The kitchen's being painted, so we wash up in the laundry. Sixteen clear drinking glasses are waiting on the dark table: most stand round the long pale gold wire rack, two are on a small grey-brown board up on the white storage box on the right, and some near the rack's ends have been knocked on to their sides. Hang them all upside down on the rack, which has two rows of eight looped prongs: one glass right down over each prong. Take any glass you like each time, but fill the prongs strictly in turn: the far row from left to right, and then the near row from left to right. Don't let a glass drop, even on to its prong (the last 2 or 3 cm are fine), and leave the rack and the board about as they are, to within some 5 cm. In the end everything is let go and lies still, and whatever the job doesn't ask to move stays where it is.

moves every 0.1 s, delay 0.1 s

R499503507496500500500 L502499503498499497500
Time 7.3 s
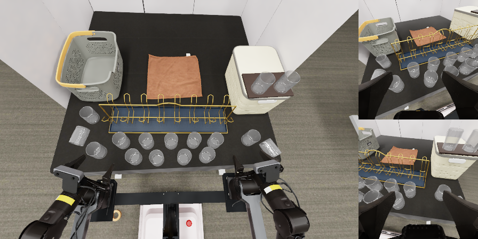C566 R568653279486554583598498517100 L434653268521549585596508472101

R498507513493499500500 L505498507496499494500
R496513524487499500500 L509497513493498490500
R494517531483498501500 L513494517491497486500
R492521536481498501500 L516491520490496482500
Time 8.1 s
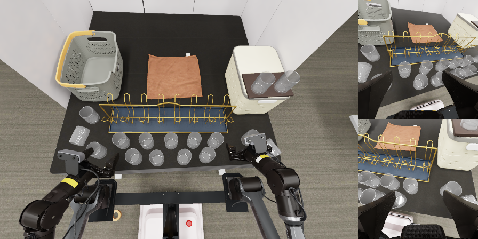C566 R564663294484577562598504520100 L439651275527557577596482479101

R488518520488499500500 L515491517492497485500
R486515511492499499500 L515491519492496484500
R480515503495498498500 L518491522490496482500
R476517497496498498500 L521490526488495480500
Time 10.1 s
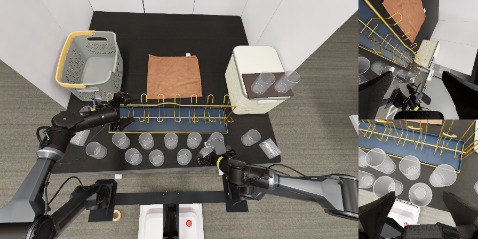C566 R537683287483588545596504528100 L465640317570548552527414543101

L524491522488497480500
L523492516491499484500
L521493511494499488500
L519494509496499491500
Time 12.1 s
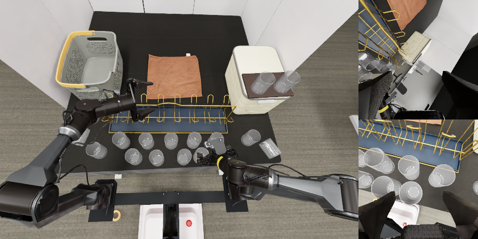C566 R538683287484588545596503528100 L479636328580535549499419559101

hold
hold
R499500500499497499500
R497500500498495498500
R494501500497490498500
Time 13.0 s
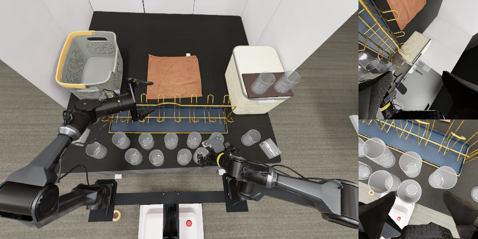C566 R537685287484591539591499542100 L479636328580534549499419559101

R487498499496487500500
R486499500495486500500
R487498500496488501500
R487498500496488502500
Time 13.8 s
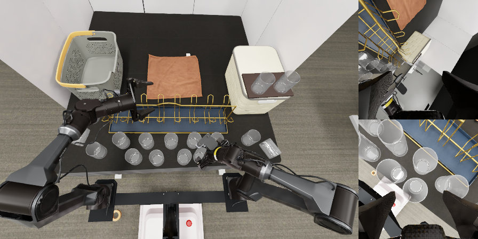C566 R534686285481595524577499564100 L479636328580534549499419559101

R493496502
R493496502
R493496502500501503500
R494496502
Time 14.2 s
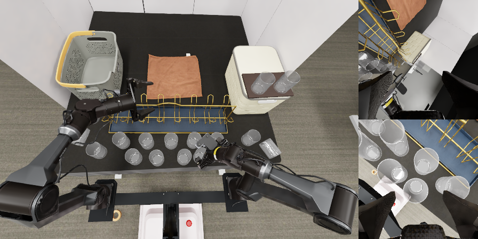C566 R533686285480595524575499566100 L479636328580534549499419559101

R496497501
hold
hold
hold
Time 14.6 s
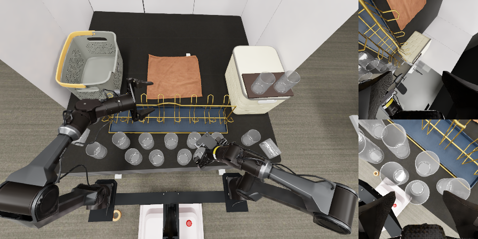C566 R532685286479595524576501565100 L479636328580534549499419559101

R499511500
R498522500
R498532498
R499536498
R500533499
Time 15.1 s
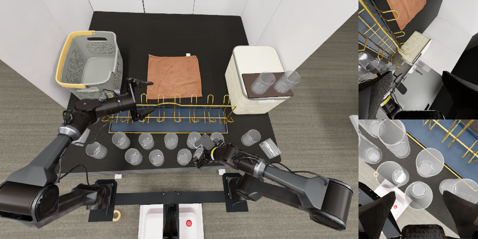C566 R531691286478595523576502565100 L479636328580534549499419559101

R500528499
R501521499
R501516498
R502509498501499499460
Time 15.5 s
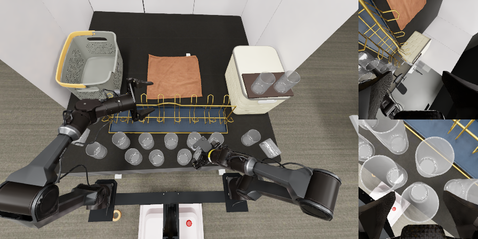C566 R530701286478595524577502564100 L479636328580534549499419559101

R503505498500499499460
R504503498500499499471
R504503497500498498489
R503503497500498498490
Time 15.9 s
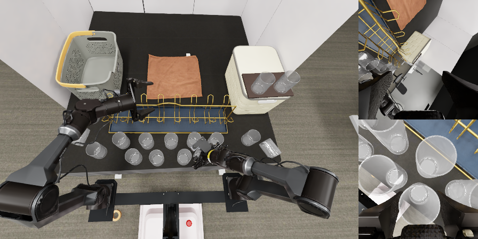C566 R530702286477594524577502564067 L479636328580534549499419559101

R504503497500499498490
R504493497
R504484497
R506470497498502501490
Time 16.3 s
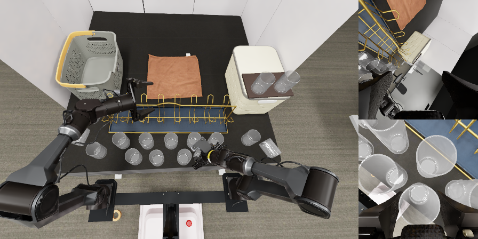C566 R530702286478594524576501565067 L479636328580534549499419559101

R503457499497504504490
R500447499494509509490
R501443498491512512490
R498448499489514514490
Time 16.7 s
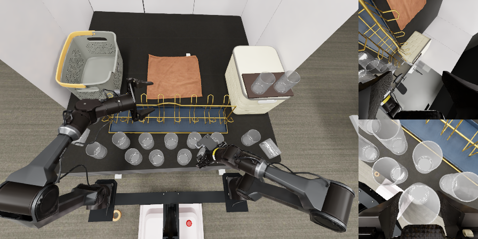C566 R533690285478596520580506559067 L479636328580534549499419559101

R493454501488515516490
R487460507488515517490
R484463511489515518490
R482466515490515518490
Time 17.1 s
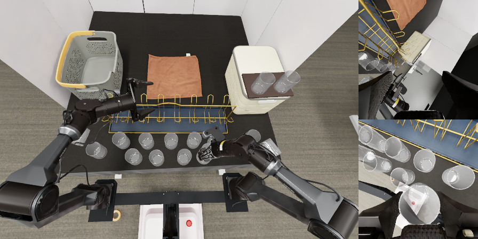C566 R533678285469594511587523543067 L479636328580534549499419559101

R481469517489514518490
R480471519489514518490
R480471520489514518490
R480471522489514519490
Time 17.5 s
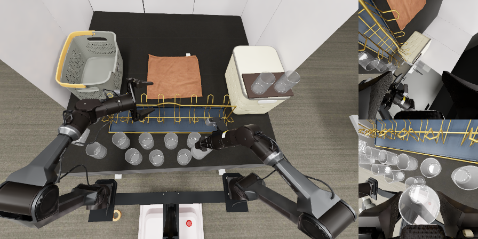C566 R528670291455589506587543523067 L479636328580534549499419559101

R480470522489514519490
R481470523489513520490
R481470523489513520490
R482470523489513520490
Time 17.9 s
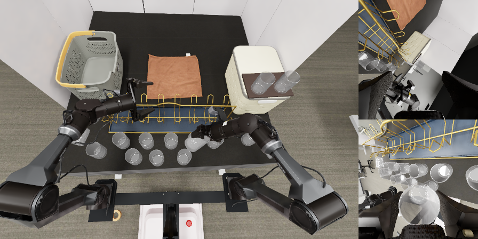C566 R522662300439579502579561498067 L479636328580534549499419559101

R482470523489513520490
R482469524489514521490
R482469524488514521490
R483468525488513521490
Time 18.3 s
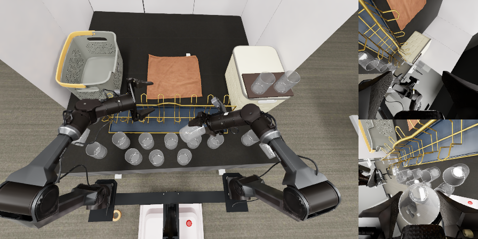C566 R518657308426567503565573478067 L479636328580534549499419559101

R483467525488513522490
R483466525488513522490
R483465525488513522490
R482465525488513522490
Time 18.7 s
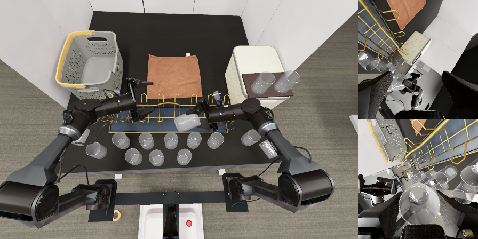C566 R514651317415553507545578458067 L479636328580534549499419559101

R482464526489513522490
R480465527489512522490
R480466525491511520490
R482469519493509517490
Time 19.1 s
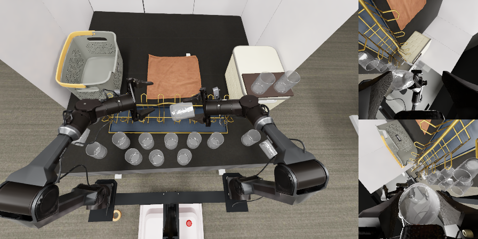C566 R510646324409539513525578442067 L479636328580534549499419559101

R482473513496506513490
R482475509498504511490
R483477506499503509490
R486477505499502509490
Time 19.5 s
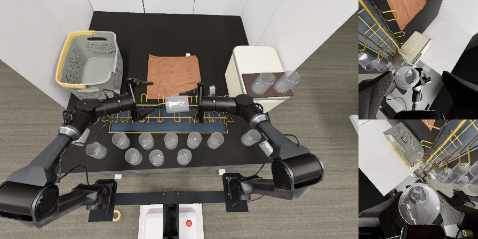C566 R505643330406530519511574434067 L479636328580534549499419559101

R488477504499501508490
R488478504500501508490
R488478503500501508490
R488478503500501508490
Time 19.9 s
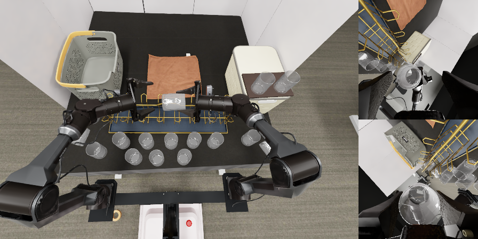C566 R502642331406528520507573432067 L479636328580534549499419559101

R491478502501501507490
R493478501501500506490
R495479501502500505490
R496480500502500505490
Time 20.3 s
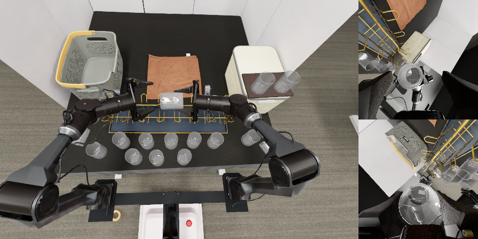C566 R500642332406526521505572431067 L479636328580534549499419559101

R496481499502499505490
R496480499502499505490
R497483498501499505490
R498487497501499504490
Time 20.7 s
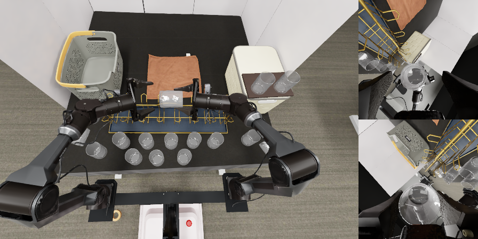C566 R499639333406524522503573432067 L479636328580534549499419559101

R499492497
R499494497
R500497498
hold
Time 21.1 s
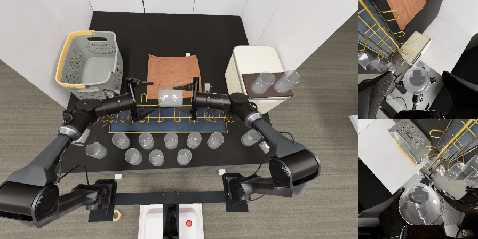C566 R499637332405522521501573431067 L479636328580534549499419559101

hold
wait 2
L511500497
L523499494500499501500
L529498495
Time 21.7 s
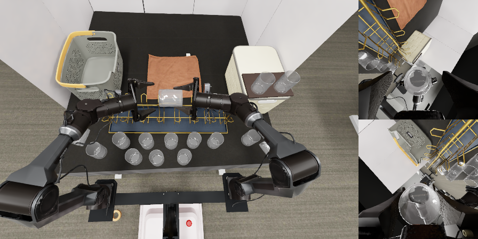C566 R499637332405521521501573432067 L480636328580534548499419559101

L529497497499497500500
L522495500500497499500
L516497502500497499500
L507499504500497500460
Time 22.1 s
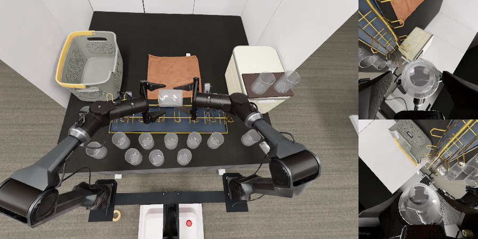C566 R499637332405521521501573432067 L491636326580535548500419559101

L502500504499497500460
L499500503499498500471
L499502501499499500489
L499502501499499500490
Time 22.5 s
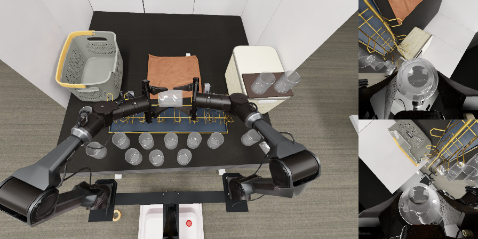C566 R499637332405521521501573432067 L493635326580535549499419558068

L499502501499499500490
R500500500500500500526 L499502501
R500500500500500500526 L499502501
R500501500500500499516
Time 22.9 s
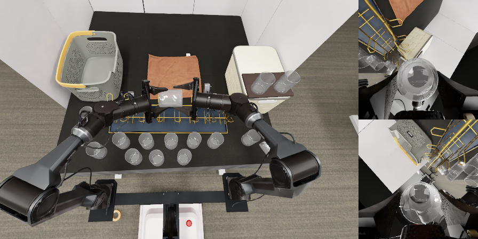C566 R499636332404520521500573432083 L493636327579535549499419559068

R500506501 L500496500
R500507501 L500494499
R500507501 L500495499
R501506501 L500495499
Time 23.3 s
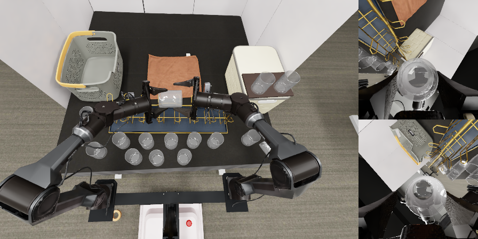C566 R499635332404520521500574433092 L492637327579536549499420560068

R510506502 L491495499
R520505502 L482495499
R529506499499500497500 L471498500502501502490
R534508495499498494500 L463502501503502504490
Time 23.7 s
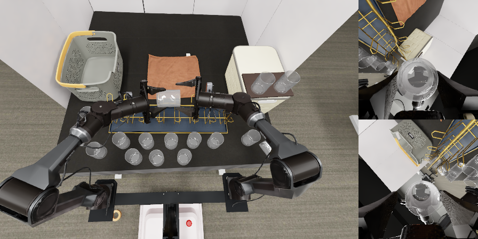C566 R502636333405522522501574432092 L489636327579536550498420560068

R530512490500497489500 L459506503505504510490
R525517487500497484500 L458508505507505514490
R516514489500498487500 L469506504506505513490
R512515489500498484506 L472505507507506515490
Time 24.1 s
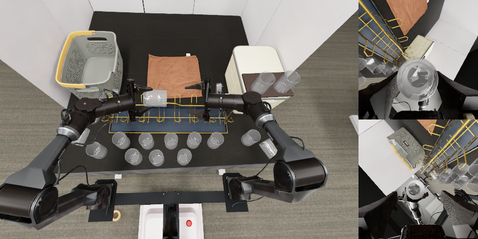C566 R512640331408533520512573433092 L476638328576542549508418557068

R510517489501498481506 L471507511508507517490
R510520488502498477500 L469510513509508520490
R508523488502498475500 L466513516509507522490
R508524489502498475500 L467513516508507522490
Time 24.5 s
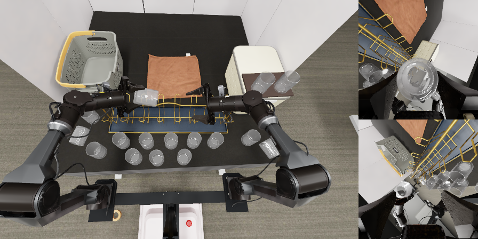C566 R515646327415549518526570434097 L468640330572550548526417549068

R508524489503498475500 L468513516508507522490
R508523490503498475500 L468512517508508522490
R508523490504498475500 L468512517508508523490
R508523490504498476500 L467511518508507523490
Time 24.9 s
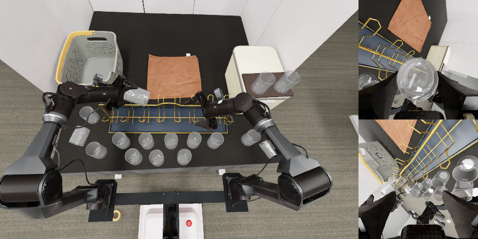C566 R517655322434574515551559437097 L457644335561565546553424537068

R508524490504498476500 L467511518508507523490
R508524491504498476500 L466511518508507523490
R509525491505498476500 L466510518507507523490
R509526491505498475500 L466509519507507523490
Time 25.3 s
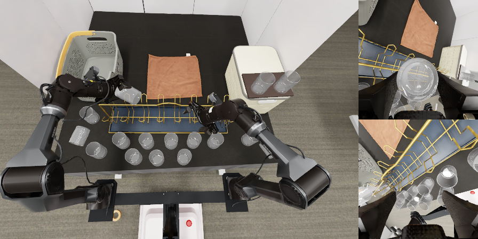C566 R519663317456588517568545442097 L447648340547575547573437526068

R509529490504498475500 L466509519507507523490
R510531489503498474500 L465509519507508523490
R511532487503498474500 L465508519507508523490
R512533485503498474500 L464509520507508524490
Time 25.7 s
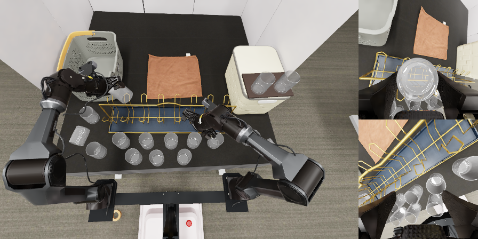C566 R520671314480595522580529447097 L438651344532582547589456515068

R512531486503499474500 L465508519507507523490
R510523490502500481500 L473505516506504516490
R510518492502500485500 L476505514506504514490
R509515493502499487500 L477504513505504514490
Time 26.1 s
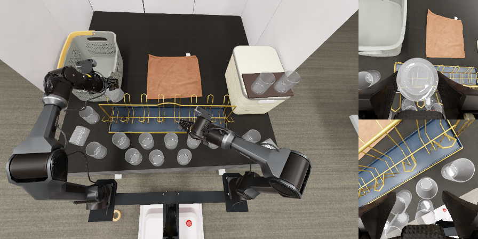C566 R522679310500597526586513450097 L429654347520586548597475506068

R509514493501499488500 L478504513505504514490
R508513494501499489500 L480504512504503512490
R507509496500500492500 L483503511504502510490
R506507497500500495500 L485502510504502508490
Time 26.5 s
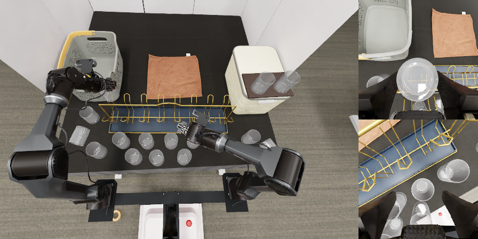C566 R523682308510595528587505451097 L424656349511587549599488500068

R506505498500500496500 L486502510504502508490
R505505498500500497500 L486502509504502508490
R505505499499500497500 L486503509504502508490
R505505498499500497500 L487503508503501507490
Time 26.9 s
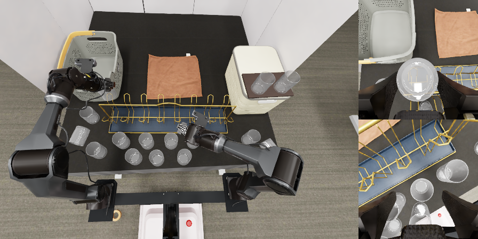C566 R524683308512595529587504451097 L421657350506586550600495497068

R504503499 L490504506503501505490
R503502499 L493503505502500503490
R502501500 L494502505
L494501505
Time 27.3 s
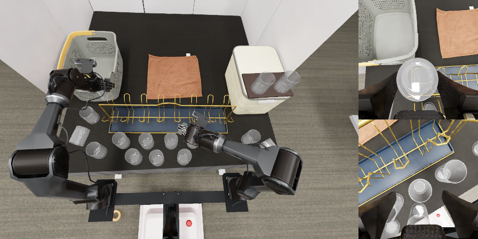C566 R525684308514595528587502451097 L419658351504586551600499496068

L494501505
L495501504
L496501502
L498501501
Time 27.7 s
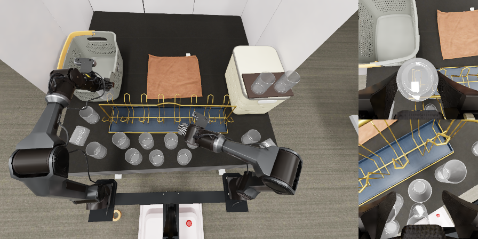C566 R525684308514595528587502451097 L418658352502585552600500496068

hold
hold
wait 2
R501512501 L500513500
R503524502 L500526500501500500490
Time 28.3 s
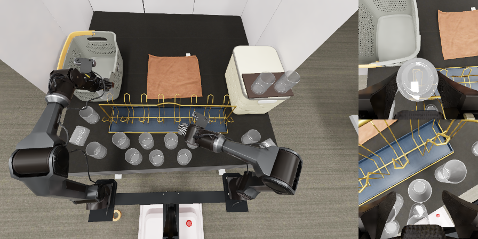C566 R525684308514595528587501451097 L418659352502585552600500496068

R502533503 L501537500502500500490
R500536505 L502541501
R499524504 L502527502
R498520503 L503523502
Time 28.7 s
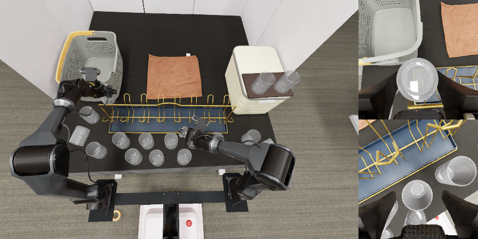C566 R527695308516595527587499452097 L417671351501585552600502496068

R497520503 L503524501
R497519503 L503522501
R497515502 L503519500
R497508502501500502460 L503509501501500498514
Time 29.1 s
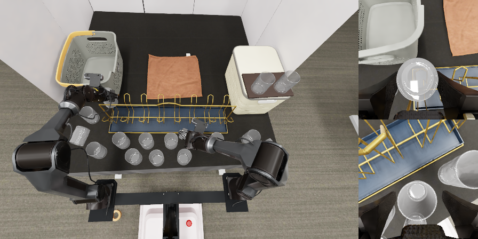C566 R527700308516595527588500452097 L417678351501585553600502495068

R498503502501500502460 L503502501502500498511
R498501502501500502474 L503500501501500499506
R498501501500501501492 L502502497
R498501501500501501492 L502504495
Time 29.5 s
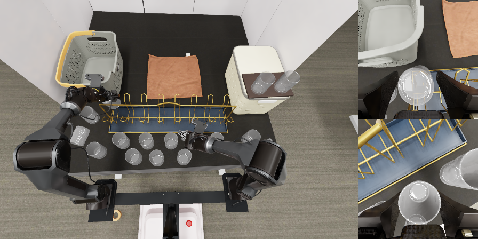C566 R526702308515595528588501452065 L417679352501583556600502495077

R498501501500500501492 L502504495
R499491501 L502494496
R499481501 L502483497
R497467500499501504490 L503473498499499498500
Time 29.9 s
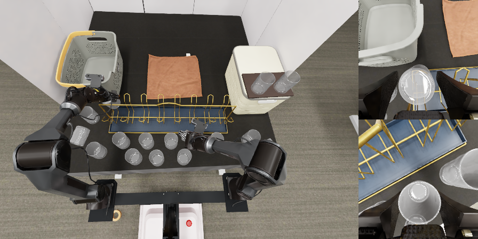C566 R527702308515595528588500452065 L418679352502583555600501495077

R495455500499501508490 L503466499
R491449499498501515490 L509463495498496494500
R489449499497501520490 L514463491497493489500
R487452500495501524490 L521469487495490484521
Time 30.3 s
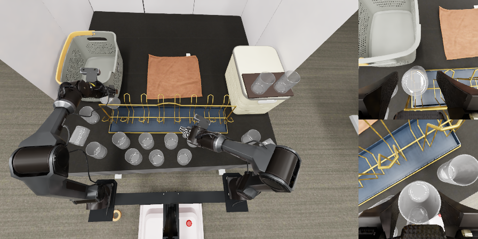C566 R526691308507597525586507450065 L419668351503583555600497498077

R484455501495501526490 L527474484495488480521
R483457502495501526490 L532481483494488478510
R481458503496500527490 L533484483494488477500
R481457504497500527490 L533485484494488477500
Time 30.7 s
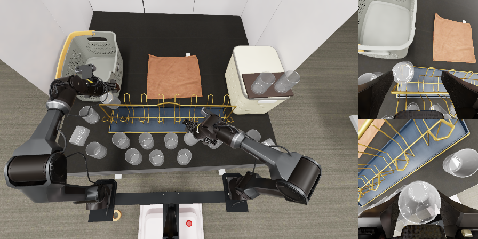C566 R523680308487597518581521445065 L425660348511584553598481510097

R480456505498500528490 L533486484494488477500
R480456509499501529490 L534488483494488477500
R480455511500501529490 L534491482493488477500
R480455515501502529490 L533491482493489477500
